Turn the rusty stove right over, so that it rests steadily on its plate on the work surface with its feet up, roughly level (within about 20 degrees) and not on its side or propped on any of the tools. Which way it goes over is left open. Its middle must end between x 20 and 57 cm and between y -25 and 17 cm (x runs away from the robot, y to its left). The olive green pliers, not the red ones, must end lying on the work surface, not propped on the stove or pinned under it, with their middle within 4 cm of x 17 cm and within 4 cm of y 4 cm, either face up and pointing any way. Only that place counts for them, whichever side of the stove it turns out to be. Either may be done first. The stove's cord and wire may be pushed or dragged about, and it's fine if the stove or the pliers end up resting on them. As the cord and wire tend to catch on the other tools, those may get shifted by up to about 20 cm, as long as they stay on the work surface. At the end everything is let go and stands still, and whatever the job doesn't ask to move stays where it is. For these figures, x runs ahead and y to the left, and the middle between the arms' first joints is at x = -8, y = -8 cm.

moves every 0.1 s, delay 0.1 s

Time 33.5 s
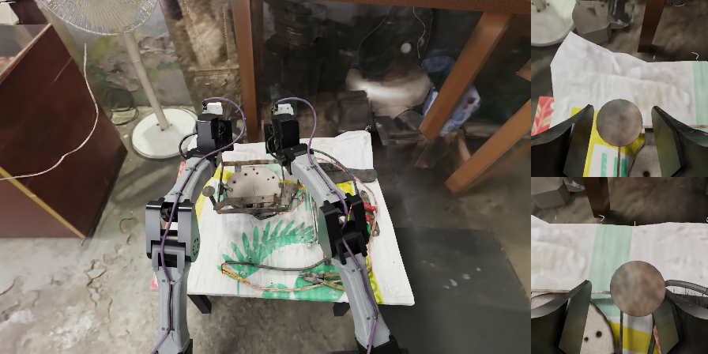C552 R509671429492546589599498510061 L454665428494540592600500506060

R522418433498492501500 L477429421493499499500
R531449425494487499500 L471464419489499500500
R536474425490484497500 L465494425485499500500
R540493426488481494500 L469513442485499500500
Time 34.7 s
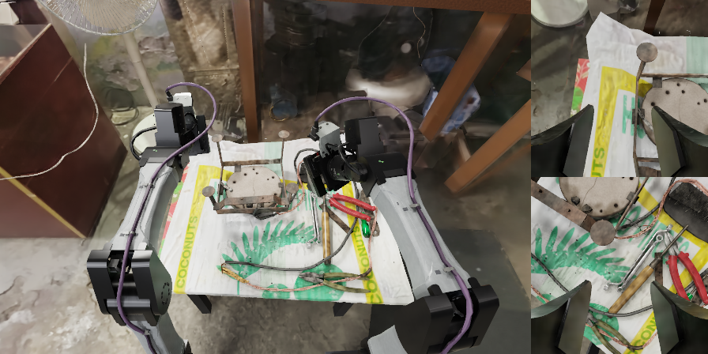C552 R533649359453572552576503565061 L444644398494547588600498507060

R526543420489466485500 L497499492
R521553426491465484500 L499501496
R517560434493465484500 L500504499
R515567443495466484500 L500505500
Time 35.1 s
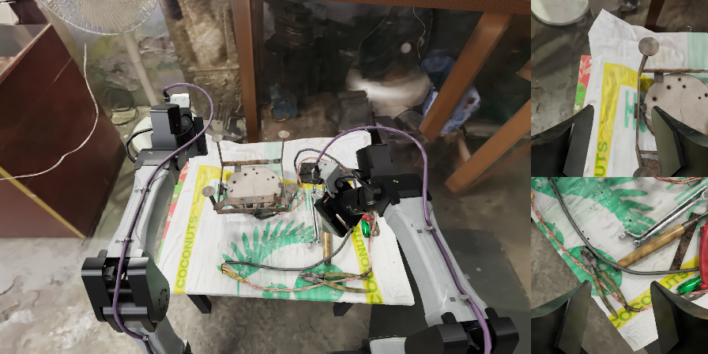C552 R538664337451583526553504585061 L443642396494548588600499507060

R514570451497467484500 L500503501
R513566465500469485500 L500502501
R513562479503472485500
R513546495507479488500
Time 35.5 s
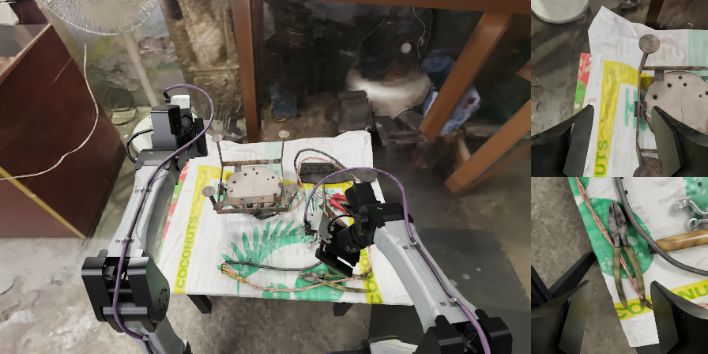C552 R540685321456590503526509596061 L443643395494548587600499507060

R512535502508485490500
R512521507507491493500
R511514506505494494500
R510510504503496495500
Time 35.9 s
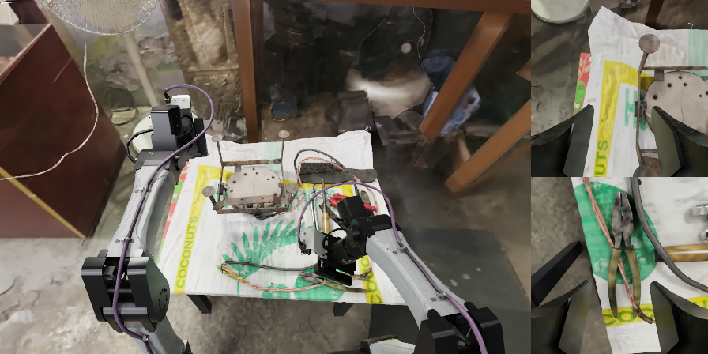C552 R540691321460591504516503599061 L443643395494548587600499507060

R510510501502497495500
R510509500501497495500
R510509499501498495500
R509508498500498496500
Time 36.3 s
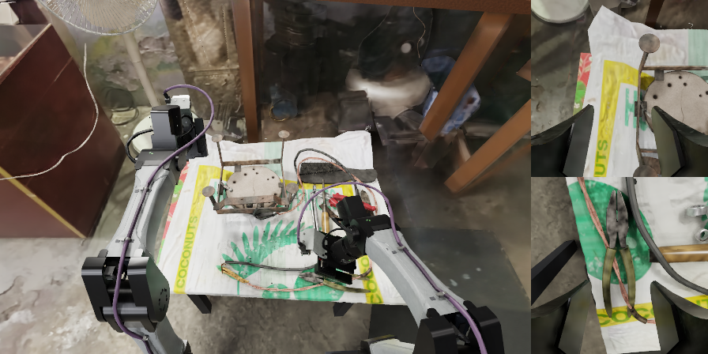C552 R541692322461592504514501599061 L443643395494548587600499507060

R507506499
R504503500
R502501500
hold
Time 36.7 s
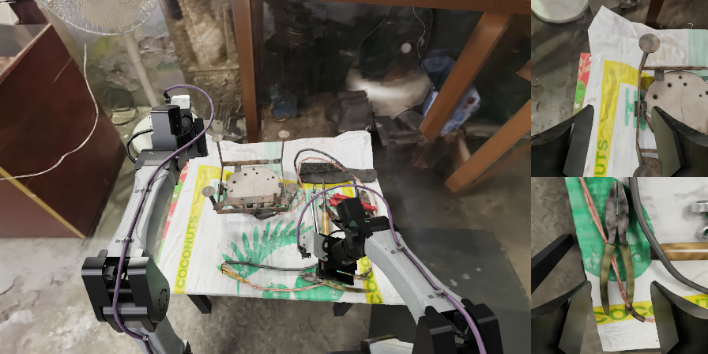C552 R542694322464593504512500599061 L443643395494548587600499507060

hold
hold
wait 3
R502515498
R504529497
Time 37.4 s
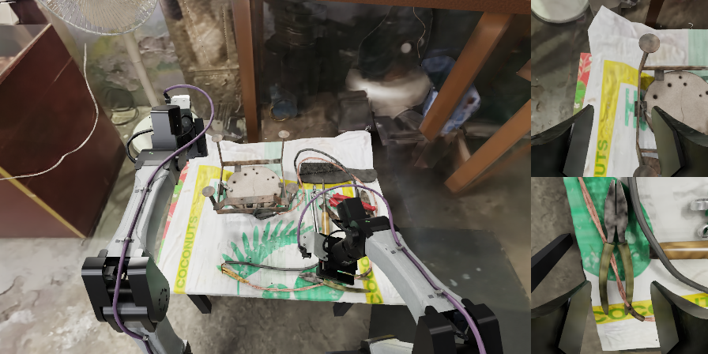C552 R543695321464593504512500599061 L443643395494548587600499507060

R504529497
R502531503502500501500
R501533508505500501500
R500528508505500501500
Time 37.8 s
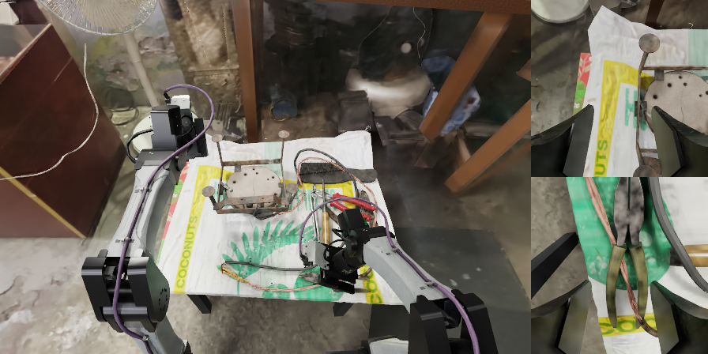C552 R545706318464593501514504599061 L443643395494548587600499507060

R499521508504500501500
R500500500500500500500
R500500500
R500494499
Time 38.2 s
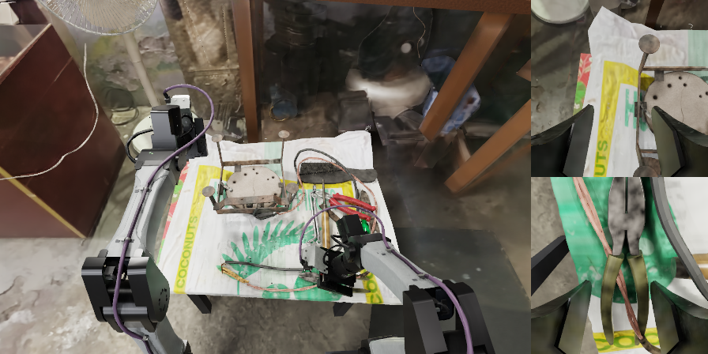C552 R545710319464593502513502599061 L443643396494548588600499507060

R500494499
R499496502501500501500
R499498504
R499501504
R498503504
R498504504
R498505502
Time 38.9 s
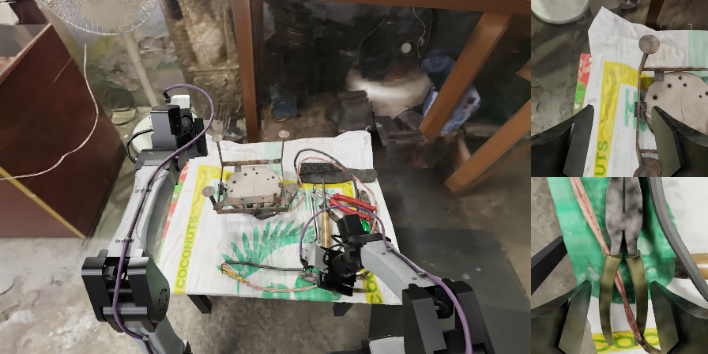C552 R545711319464593503514502599061 L443643396494548588600499507060

R498503501
R498502501
R498500502
R498500502
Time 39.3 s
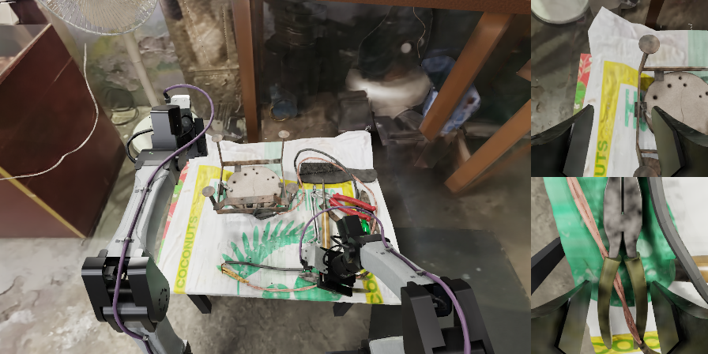C552 R545711319464593503514502599061 L443643396494548588600499507060

R498500501501499501460
R498500501501499501460
R498500499500499501460
R498500499500499501460
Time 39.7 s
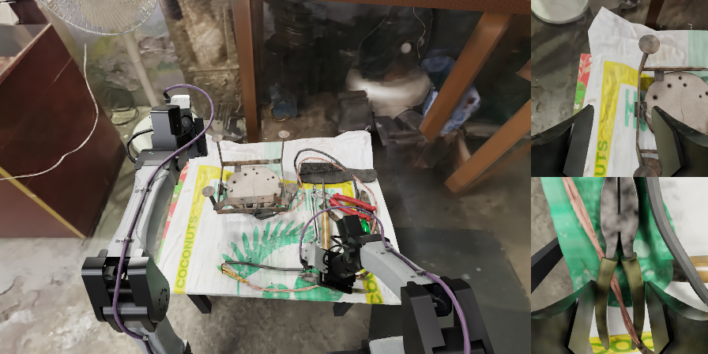C552 R545711320464593504514501599050 L443643396494548588600499507060

R498500499500499501460
R498494500501499505490
R498489500502499508490
R486480502503499513490
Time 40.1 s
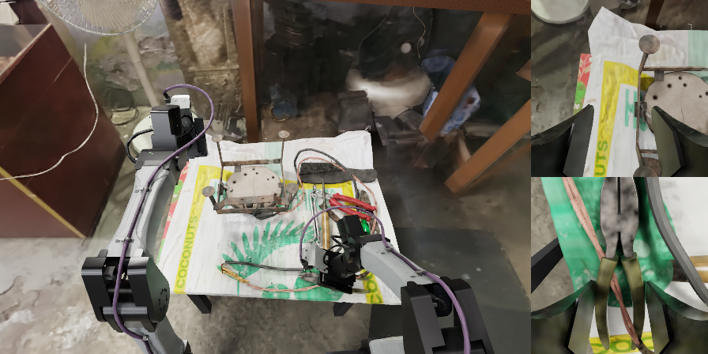C552 R545711320462592504514502599051 L443643396494548588600499507060

R474473503503499516490
R464474505503499514490
R462478507503500510490
R463481509502501507490
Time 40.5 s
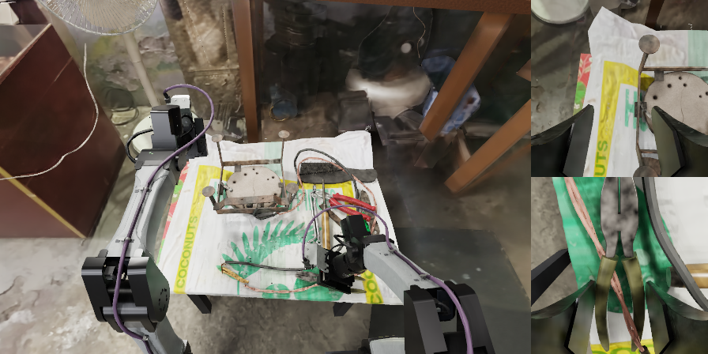C552 R540709318454589502511503599051 L443643396494548588600499507060

R467481514503503506490
R473482517504504506490
R476482519505505505490
R478483519505504505490
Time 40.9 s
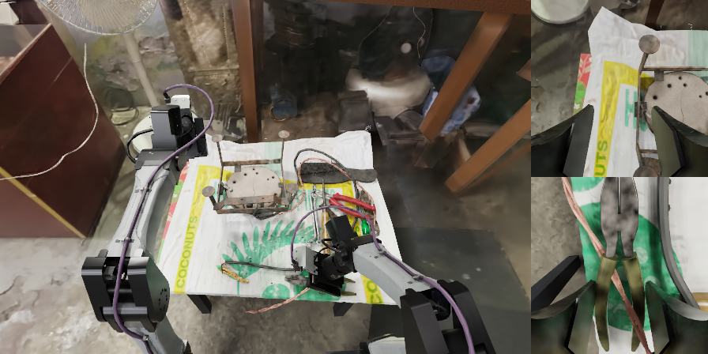C552 R533708317453588500510505599051 L443643396494548588600499507060

R479484518505504505490
R480484518505503504490
R481485519505503504490
R481485519504503504490
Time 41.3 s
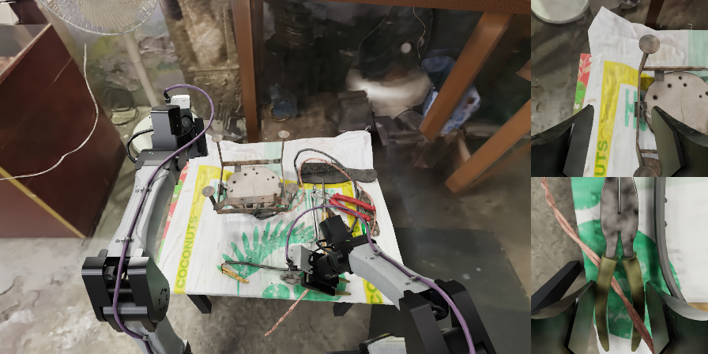C552 R530708317452588501510505599051 L443643396494548587600499507060

R485486519504503503490
R487485518505503503490
R489485517505503503490
R490485517505503503490
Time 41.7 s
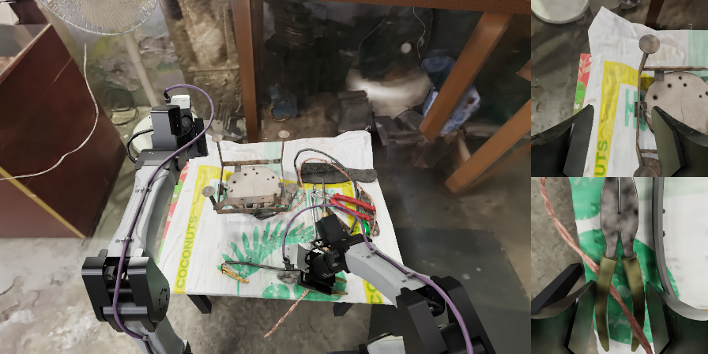C552 R528708318452588500511506599051 L443643396494548587600499507060

R491485517505502503490
R491485517505502503490
R492487514505502503490
R494492508503501502490
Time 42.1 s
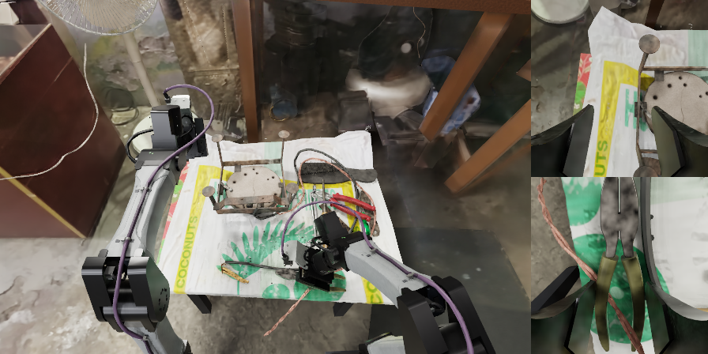C552 R527706321451587504513503599051 L443643396494548587600499507060

R497496503
R498497503
R499497503
R499497503
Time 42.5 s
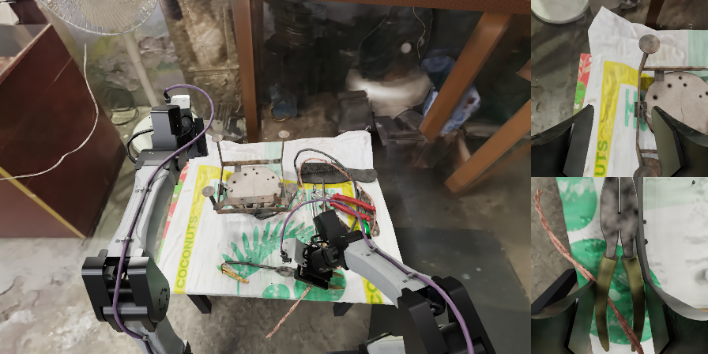C552 R526705321451587504513503599050 L443643396494548587600499507060

R499498502
R499498502
R499498501
hold
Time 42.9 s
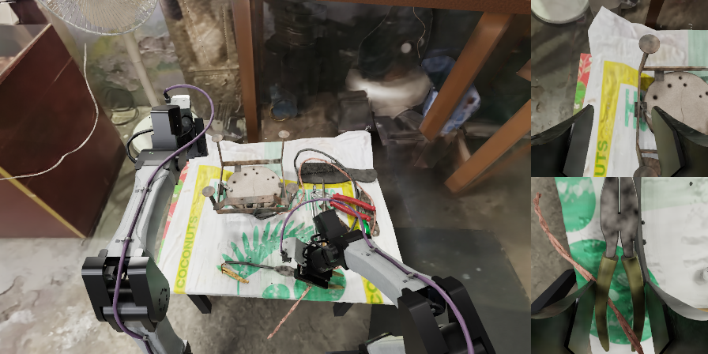C552 R526705322450587505513502599050 L443643396494548587600499507060

hold
hold
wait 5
R493499501500498500490
R487498503500496500490
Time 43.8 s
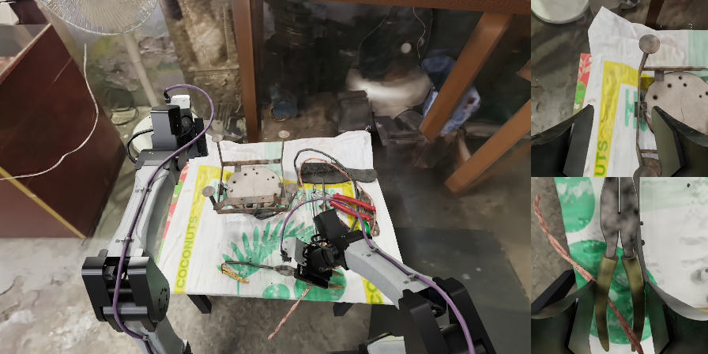C552 R526705322450587505513502599050 L443643396494548587600499507060

R474495505500491499490
R465496506499489498490
R464501504496489496490
R466505501494490495490
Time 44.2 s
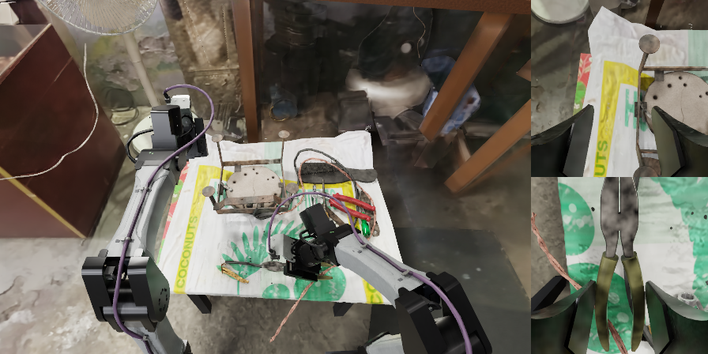C552 R513699326447585503499496600050 L443643396494548587600499507060

R469506499494490493490
R472507498494491493490
R471507497494491492490
R471509497494491491490
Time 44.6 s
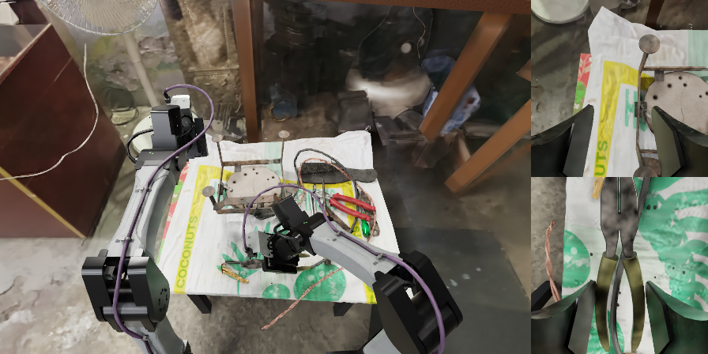C552 R499697328447585496486496599050 L443643396494548587600499507060

R474510496494491491490
R474511495495492491490
R474512494495493490490
R475514494496493490490
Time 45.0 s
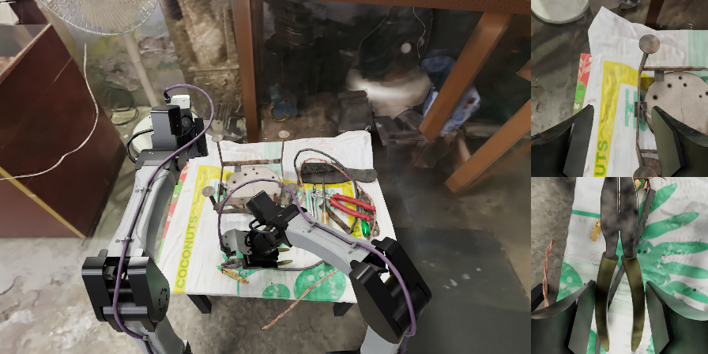C552 R485694328448585490475496597050 L443643396494548587600499507060

R474518491496496490490
R475521487496499490490
R477523486495501490490
R479532488495502490490
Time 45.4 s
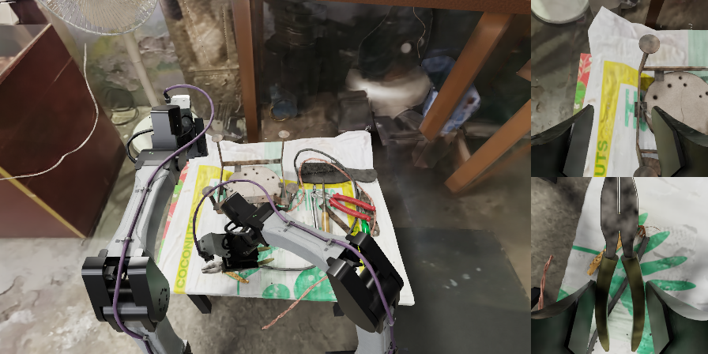C552 R472695325450586486468497595050 L443643396494548587600499507060

R482541490496504491490
R493543495497505491490
R500540499499505492490
R505530503500504494490
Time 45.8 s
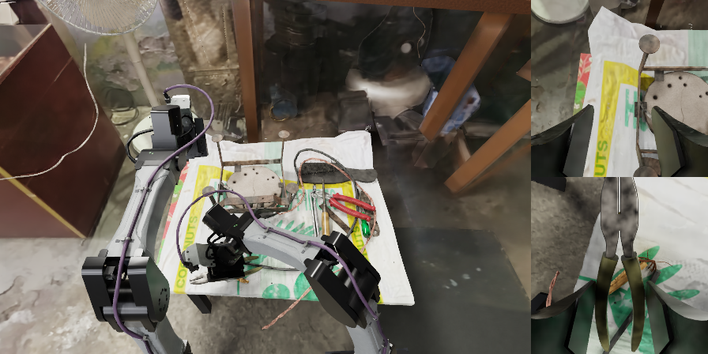C552 R466701322453587483467501595050 L443643396494548587600499507060

R507525504500504494490
R510525501499503493490
R512525500499503493490
R512526500498503492490
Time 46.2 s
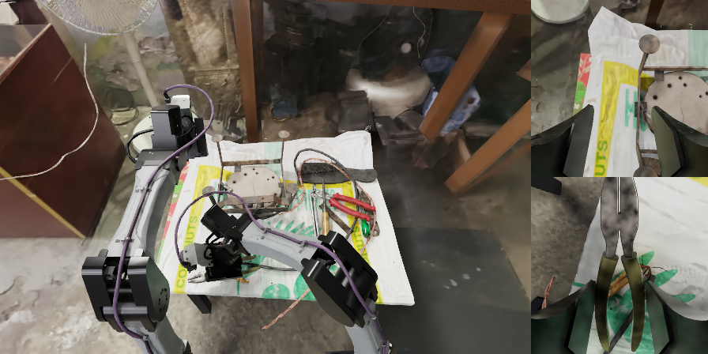C552 R465701323451586485468499595050 L443643396494548587600499507060

R512526499498503492490
R512523498498503493514
R510516498499502495511
R505506500500501497509
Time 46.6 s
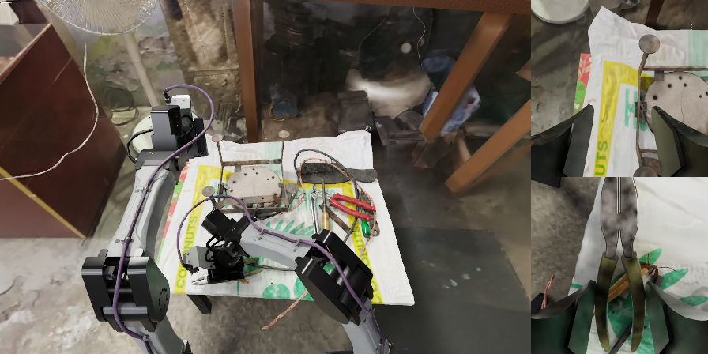C552 R467707322456588485470501595061 L443643396494548587600499507060

R504503500
R505503499
R504503498
R504497498
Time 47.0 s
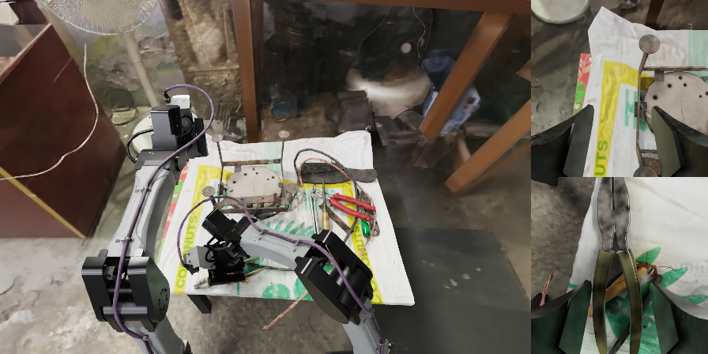C552 R467707323456589486471500596060 L443643396494548587600499507060

R504491497
R506474498
R507456499
R508440500
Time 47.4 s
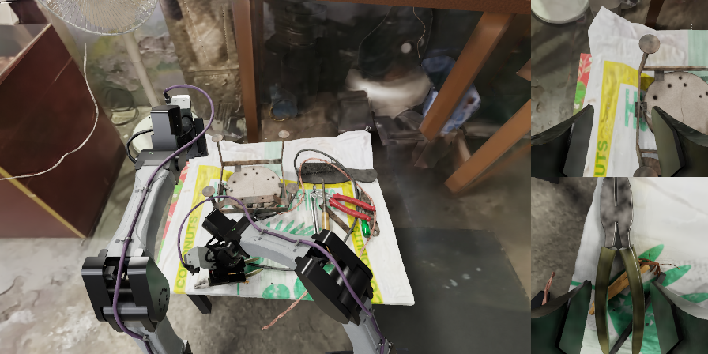C552 R468705323458589485471502596060 L443643396494548587600499507060

R510430499
R516426498
R520426498
R520441497
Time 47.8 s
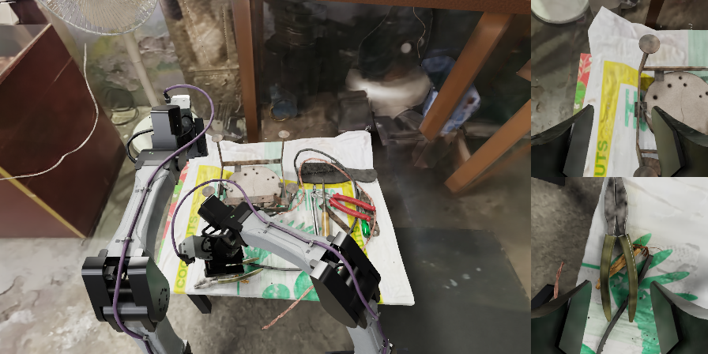C552 R468688324456589486472501596060 L443643396494548587600499507060

R518455495
R515471493
R511479494
R507480496501497502500
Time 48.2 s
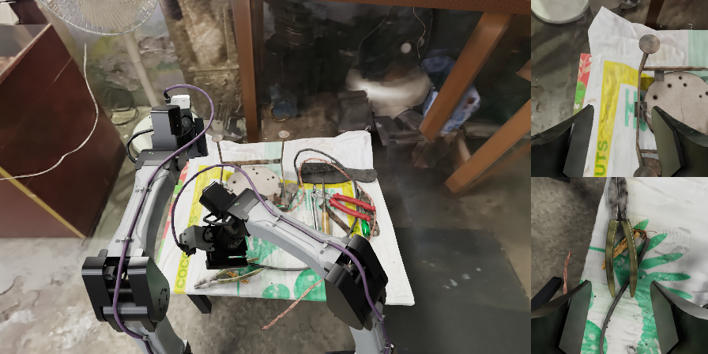C552 R472681323459590485473503596060 L443643396494548587600499507060

R505480499502497503500
R504479500502498504500
R503479500502498504500
R502480500502498504500
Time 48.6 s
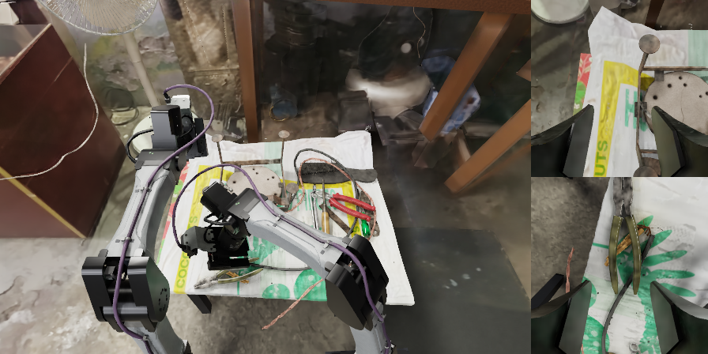C552 R473680323459590485472503596060 L443643396494548587600499507060

R500485499501498503500
R499494497
R499501497
R499504498
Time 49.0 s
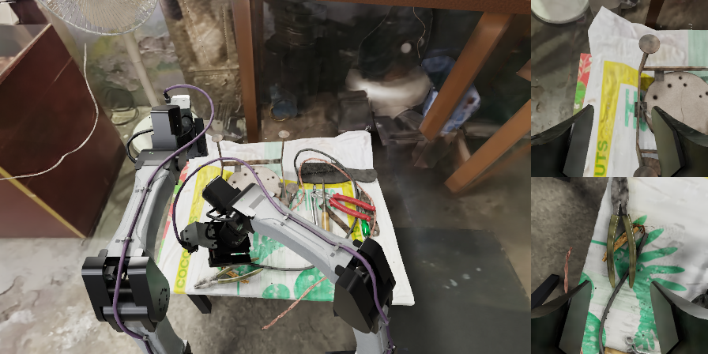C552 R473675323456589486470500596060 L443643396494548587600499507060

R499503499
R499504500
R499504500
R500503500
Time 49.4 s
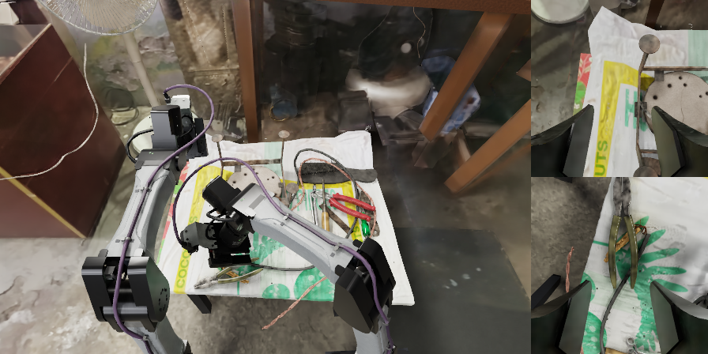C552 R473675323456589485470501595060 L443643396494548587600499507060

R500503500
R500504500
R500503500
R500503500
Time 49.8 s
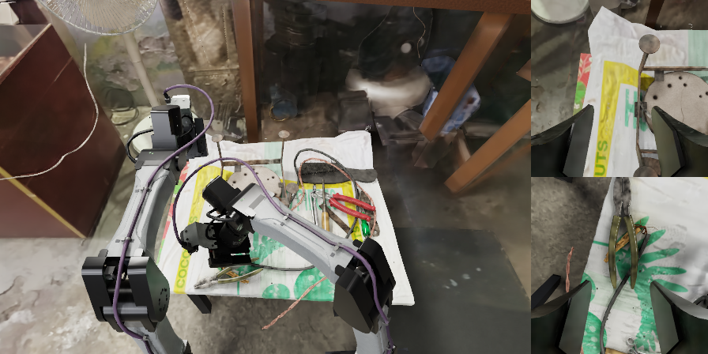C552 R473675323456589485470501595060 L443643396494548587600499507060

R500503500
R500503500
R500503500
R500503500
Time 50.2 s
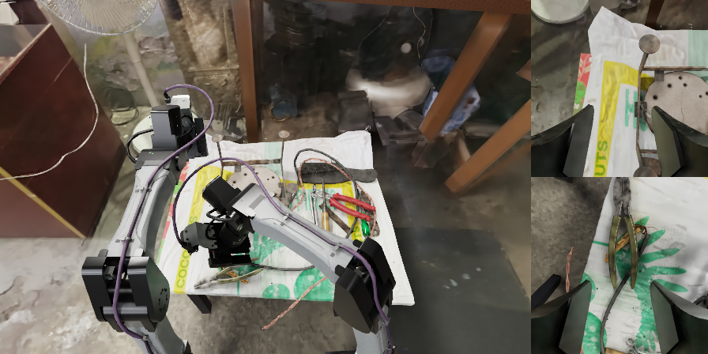C552 R473675323456589485470501595060 L443643396494548587600499507060

R500503500
R500503500
R500503500
R500503500
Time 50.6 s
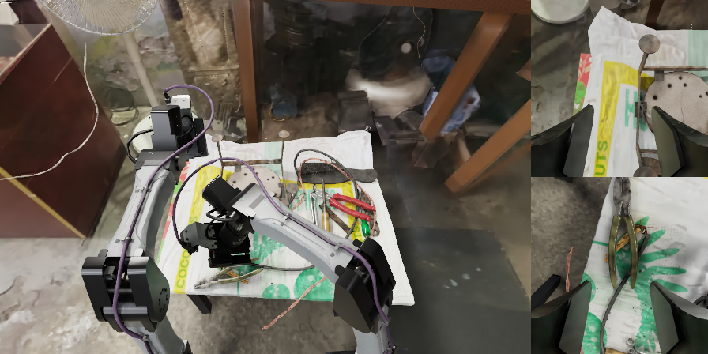C552 R473675323456589485470501595060 L443643396494548587600499507060

R500503500
R500503500
done
